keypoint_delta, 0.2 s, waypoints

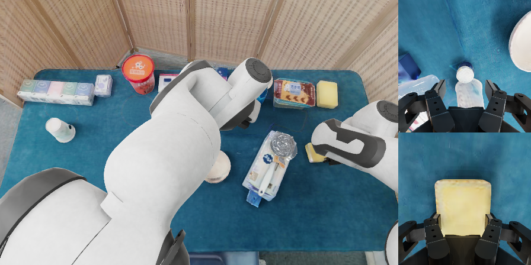R 465 834 249, 0 100 -1, 10 -1 -100, 55. L 54 754 334, -25 97 5, -36 -5 -93, 60. Camera 854, 1 93 36, 100 -1 0

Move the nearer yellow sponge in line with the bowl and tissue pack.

R500485494504499462496501542 L499500500501500499501500499
